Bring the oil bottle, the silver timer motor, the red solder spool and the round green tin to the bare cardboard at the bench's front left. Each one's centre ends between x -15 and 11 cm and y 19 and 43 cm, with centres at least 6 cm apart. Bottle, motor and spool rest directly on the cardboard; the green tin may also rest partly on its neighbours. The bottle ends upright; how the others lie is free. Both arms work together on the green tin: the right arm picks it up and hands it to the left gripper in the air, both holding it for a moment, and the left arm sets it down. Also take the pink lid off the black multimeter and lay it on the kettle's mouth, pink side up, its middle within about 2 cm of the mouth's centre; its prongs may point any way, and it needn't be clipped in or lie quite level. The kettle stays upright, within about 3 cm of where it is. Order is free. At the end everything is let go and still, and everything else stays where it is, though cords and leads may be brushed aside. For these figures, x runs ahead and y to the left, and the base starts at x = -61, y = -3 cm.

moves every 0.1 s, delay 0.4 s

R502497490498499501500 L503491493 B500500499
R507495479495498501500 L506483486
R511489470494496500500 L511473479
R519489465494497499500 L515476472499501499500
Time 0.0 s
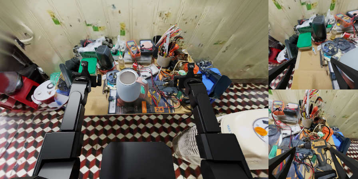C559 R575629352508554584599485501099e582605233 L436628352488554583598517503099e433605234

R522485465495497499500 L518476471
R513489479497498499500 L514482484
R514489480497498498500 L516488483499500497500
R513490472494497500500 L522494475495500496500
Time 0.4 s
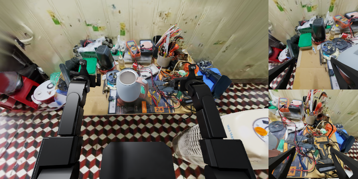C559 R575627342502561579599488507099e585605228 L438621345487556582598518503099e434605230

R518486465494497499500 L530491469496501495500
R517491475496498498500 L523494478497502497500
R513489478497497498500 L522494480497502497500
R512489472494496500500 L524495475495501496500
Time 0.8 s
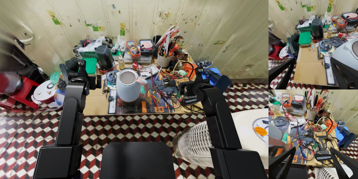C559 R577623333495567574599492513099e590603221 L442615338488559580599515504099e436606225

R517487465493496499500 L532496469495501495500
R515492475496498498500 L525497479497501496500
R512490480497498498500 L522496481497501496500
R510491478496497499500 L519496480496501497500
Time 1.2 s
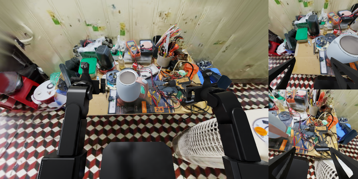C559 R579620322490572568598496519099e596600213 L450613329491565576599510503099e441607219

R514491478496498498500 L523497479497502496500
R513493481496499498500 L519498483497501497500
R509493486498498499500 L515498486497501498500e498499494
R508495490 L512498491e493499497
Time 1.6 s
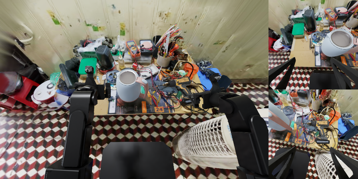C559 R582617313486577563597499523099e601596207 L458612321494569572600506503099e446608215

R510497491498500497500 L510499491499503499500
R507497491498500498500 L507501490
R507496492499499499500 L509501490498501498500
R508497491498499498500 L509500491
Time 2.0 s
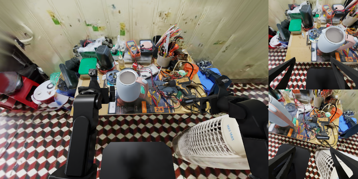C559 R584615307484579559597501525099e604593203 L463611316496572570600503502099e449608212

R509497491498499498500 L510499492e496499497
R507497492 L511500491498501498500e495499497
R508498494498500498500 L508501492498502500500
R507499496 L503500496
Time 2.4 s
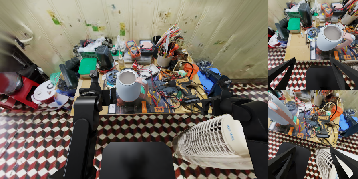C559 R585615304483580557597501526099e605592201 L464611314497573568600502502099e448607211

R506497499 L503501496
R506498499 L503501496
R506498500 L503502496
R506498499 L503501497
